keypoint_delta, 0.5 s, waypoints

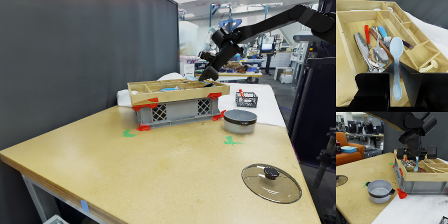R 154 118 782, -63 70 33, 24 -23 94, 10. Camera 298, -1 34 94, 100 3 0

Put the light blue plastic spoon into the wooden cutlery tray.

R491520506494502481502493517
